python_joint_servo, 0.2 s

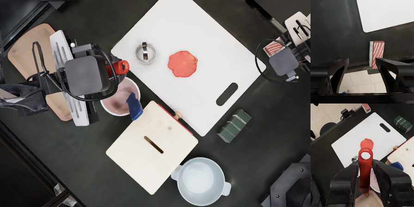R joints -37 11 -5 47 97 -89, 103 -83 262, -71 27 -64, 51 83 -22, 22. L joints -39 15 15 1 62 -116, -247 167 69, 0 1 -100, -21 -98 0, 53. Camera 131 37 741, -6 -6 -100, -69 72 0
right.servo_j([-0.641, 0.188, -0.082, 0.821, 1.689, -1.561])
right.gripper.move(0.022)
left.servo_j([-0.675, 0.261, 0.268, 0.010, 1.080, -2.019])
left.gripper.move(0.053)

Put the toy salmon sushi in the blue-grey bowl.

right.servo_j([-0.696, 0.083, 0.103, 0.643, 1.561, -1.427])
right.gripper.move(0.000)
left.servo_j([-0.655, 0.362, 0.124, 0.005, 1.122, -2.010])
